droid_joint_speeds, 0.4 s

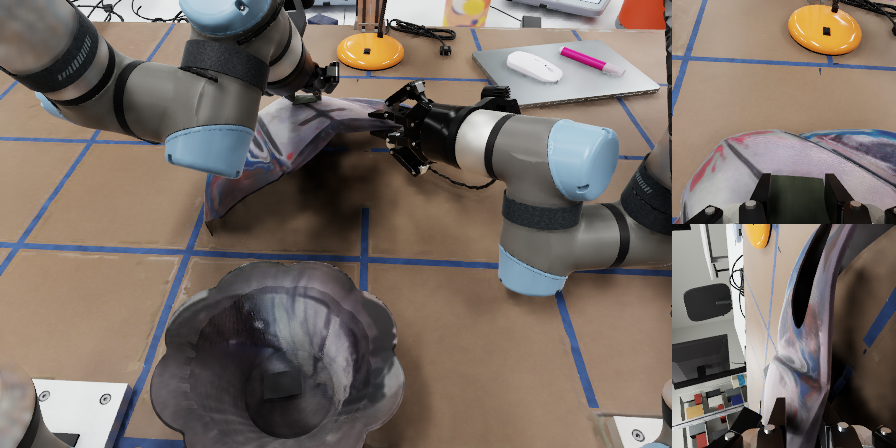R joints 99 -45 134 -245 -57 84, 507 -15 87, 67 66 -34, -33 -15 -93, 22. L joints -106 -111 -130 14 93 -14, 549 99 108, 68 -12 -72, -5 -99 12, 38. Camera -68 11 481, 68 5 -73, 6 -100 -1

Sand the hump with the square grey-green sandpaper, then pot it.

[0.00, 0.00, 0.00, 0.00, 0.00, 0.00, 1.00, 0.11, -0.06, -0.15, 0.37, -0.18, 0.00, 1.00]
